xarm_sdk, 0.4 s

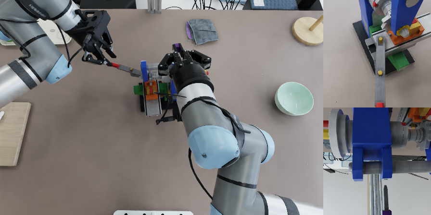R 542 -65 312, 91 17 -38, -18 98 2, 13. L 608 148 161, -13 -41 -90, -94 33 -1, 32. Camera 211 -16 774, 34 -2 -94, 0 -100 1
right.set_servo_cartesian([542.5, -65.3, 312.0, 177.1, 67.9, -172.5])
right.set_gripper_position(123)
left.set_servo_cartesian([608.5, 148.3, 161.2, -179.2, -25.7, -109.5])
left.set_gripper_position(311)

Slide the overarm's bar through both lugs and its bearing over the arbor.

right.set_servo_cartesian([537.1, -62.4, 313.0, 178.6, 69.6, -175.0])
right.set_gripper_position(2)
left.set_servo_cartesian([608.6, 148.1, 161.3, -179.2, -25.8, -109.5])
left.set_gripper_position(309)
